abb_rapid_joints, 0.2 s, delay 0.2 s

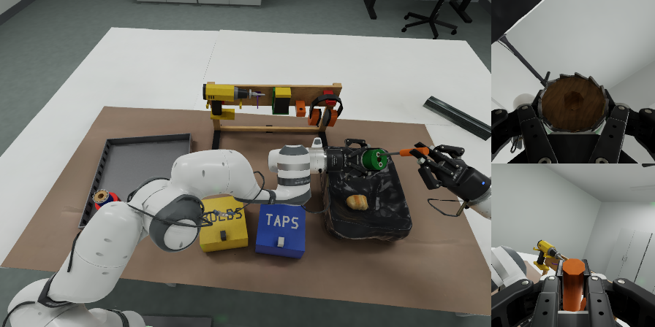R joints -17 -19 -18 -151 95 86 -151, 466 -393 354, 54 81 22, 75 -58 31, 21. L joints -34 57 -30 -63 -105 138 -7, 537 -361 212, 2 -99 12, 81 9 58, 66. Camera 17 7 866, 58 7 -81, 10 -100 -1
T_ROB_R: MoveAbsJ [-16.8,-19.1,-17.9,-151.3,95.5,86.2,-151.4], vmax, fine, tool0;
T_ROB_R: g_MoveTo 20.7;
T_ROB_L: MoveAbsJ [-34.2,57.3,-29.7,-62.7,-105.5,137.7,-6.7], vmax, fine, tool0;
T_ROB_L: g_MoveTo 66.0;

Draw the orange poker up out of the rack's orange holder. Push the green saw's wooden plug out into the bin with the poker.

T_ROB_R: MoveAbsJ [-18.1,-21.3,-18.8,-151.5,92.1,85.6,-148.6], vmax, fine, tool0;
T_ROB_R: g_MoveTo 0.0;
T_ROB_L: MoveAbsJ [-34.6,56.8,-29.8,-62.9,-105.2,137.7,-6.4], vmax, fine, tool0;
T_ROB_L: g_MoveTo 25.2;
